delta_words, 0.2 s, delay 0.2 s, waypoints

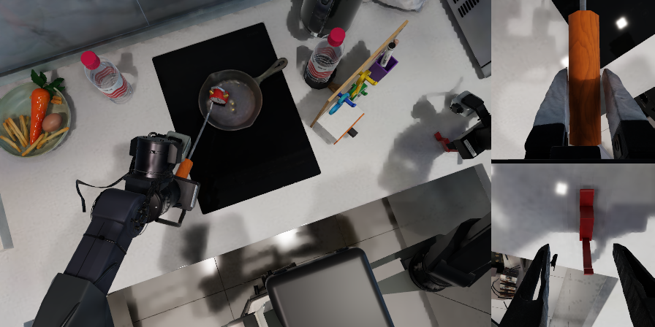R 501 831 186, -9 99 11, 83 1 55, 44. L -133 726 80, 8 96 26, 96 -1 -28, 22. Camera 906, 0 99 16, 100 0 0

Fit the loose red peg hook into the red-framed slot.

R right 2 down 10 near 1 tipaway 0 close 1 L right 0 tipaway 0 close 22
